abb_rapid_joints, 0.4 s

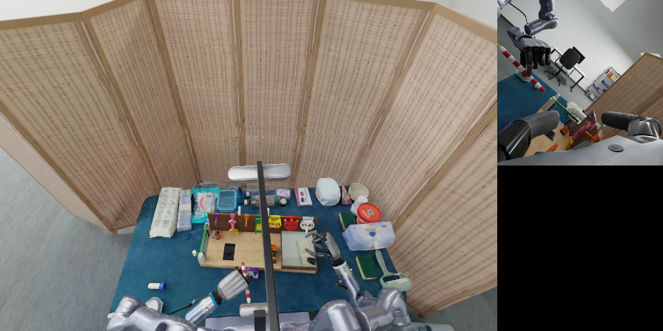R joints 14 -91 17 -64 67 -98 236, 330 -221 301, 2 100 9, 71 -7 70, 44, tips -14 94 125, -23 136 135, -28 81 85, -45 82 78, -63 85 73. L joints -23 -88 4 -103 122 75 64, 240 41 198, 46 -49 -74, 20 -76 62, 12, tips -6 95 114, 14 113 143, 16 84 79, 34 90 74, 51 88 66. Camera -105 22 1252, 69 -2 -73, -5 -100 -2
T_ROB_R: MoveAbsJ [13.7,-90.8,16.6,-64.2,66.7,-98.2,236.2], vmax, fine, tool0;
T_ROB_R: g_MoveTo 43.8;
T_ROB_R: Set_thumb [-13.5,94.1,125.0];
T_ROB_R: Set_index [-23.3,135.6,134.9];
T_ROB_R: Set_middle [-28.2,81.5,85.3];
T_ROB_R: Set_ring [-45.0,82.3,77.6];
T_ROB_R: Set_little [-63.1,85.1,72.5];
T_ROB_L: MoveAbsJ [-22.8,-88.1,4.1,-103.0,122.3,74.7,63.6], vmax, fine, tool0;
T_ROB_L: g_MoveTo 11.9;
T_ROB_L: Set_thumb [-6.1,94.9,113.7];
T_ROB_L: Set_index [14.3,112.6,143.4];
T_ROB_L: Set_middle [16.2,84.1,79.2];
T_ROB_L: Set_ring [34.1,89.5,73.6];
T_ROB_L: Set_little [51.4,87.7,66.4];

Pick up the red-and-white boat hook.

T_ROB_R: MoveAbsJ [19.0,-96.3,17.8,-56.6,62.1,-101.0,227.9], vmax, fine, tool0;
T_ROB_R: g_MoveTo 30.2;
T_ROB_R: Set_thumb [-12.5,96.8,121.6];
T_ROB_R: Set_index [-23.4,131.8,134.5];
T_ROB_R: Set_middle [-28.1,81.5,85.3];
T_ROB_L: MoveAbsJ [-28.6,-92.3,2.2,-92.6,127.4,82.8,52.6], vmax, fine, tool0;
T_ROB_L: g_MoveTo 0.0;
T_ROB_L: Set_index [14.3,112.4,143.3];
